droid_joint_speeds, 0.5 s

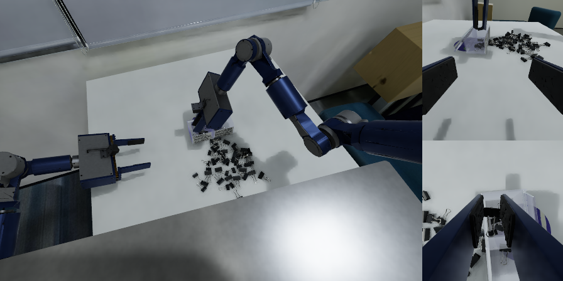R joints -51 90 70 -76 38 100 -59, 524 -66 86, 2 45 -89, 100 -5 0, 18. L joints -94 -86 98 -103 -70 81 69, 464 124 85, 11 -93 -35, -99 -12 0, 86. Torso joints 495. Base. Head -14 58. Camera 117 -14 655, 51 -13 -85, -25 -97 0

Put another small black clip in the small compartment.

[0.11, 0.00, 0.04, 0.35, 0.05, -0.11, -0.33, 0.93, 0.00, 0.00, 0.00, 0.00, 0.00, 0.00, 0.00, 0.00, 0.000, 0.000, 0.000, 0.000, 0.00, 0.00]
